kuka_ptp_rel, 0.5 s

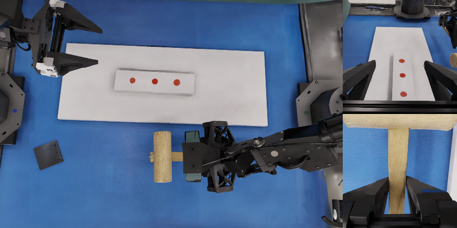R joints 23 4 35 -20 27 35, -118 -91 62, 1 42 -91, 100 6 4, 18. L joints 47 -17 66 64 -61 -39, 105 149 193, -7 -98 -17, -100 6 3, 65. Camera -138 -2 666, 20 -3 -98, 1 -100 4

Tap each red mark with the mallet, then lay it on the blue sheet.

R: PTP_REL {A1 0.16, A2 0.20, A3 -0.17, A4 -0.20, A5 0.32, A6 0.57}
R: GRIP(0.0)
L: PTP_REL {A1 0.00, A2 0.10, A3 0.05, A4 -0.08, A5 0.08, A6 0.00}
L: GRIP(65.8)
